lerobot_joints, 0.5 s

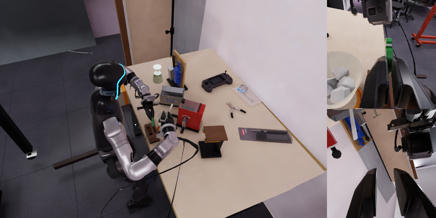R joints -21 -69 -3 -16 -94 -37 -48, 252 -87 218, 26 96 -9, -88 27 39, 22. L joints -63 65 -63 -29 -73 11 -26, 190 -45 156, -8 -96 -25, -99 4 16, 7. Camera 29 -636 965, 23 60 -77, 93 -36 0
{"right_j1.pos": -21.3, "right_j2.pos": -68.7, "right_j3.pos": -2.6, "right_j4.pos": -16.2, "right_j5.pos": -94.3, "right_j6.pos": -36.6, "right_j7.pos": -48.1, "right_grip.pos": 27, "left_j1.pos": -62.7, "left_j2.pos": 64.6, "left_j3.pos": -63.1, "left_j4.pos": -29.0, "left_j5.pos": -72.5, "left_j6.pos": 10.6, "left_j7.pos": -25.6, "left_grip.pos": 8}

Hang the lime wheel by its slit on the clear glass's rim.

{"right_j1.pos": -17.9, "right_j2.pos": -64.1, "right_j3.pos": -1.1, "right_j4.pos": -10.6, "right_j5.pos": -96.9, "right_j6.pos": -22.6, "right_j7.pos": -59.3, "right_grip.pos": 27, "left_j1.pos": -67.1, "left_j2.pos": 53.7, "left_j3.pos": -56.6, "left_j4.pos": 4.2, "left_j5.pos": -93.2, "left_j6.pos": 4.8, "left_j7.pos": -55.3, "left_grip.pos": 8}
